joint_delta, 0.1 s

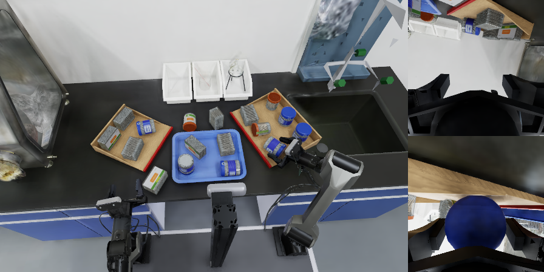R joints -33 121 -48 -87 -65 15, 391 -317 54, 67 64 -37, -73 67 -15, 85. L joints 4 0 1 0 10 -11, 183 310 186, 99 7 -10, -9 98 -18, 85. Camera -174 33 1032, 55 -2 -83, -5 -100 -1

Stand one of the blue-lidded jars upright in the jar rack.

R502506499503515491500
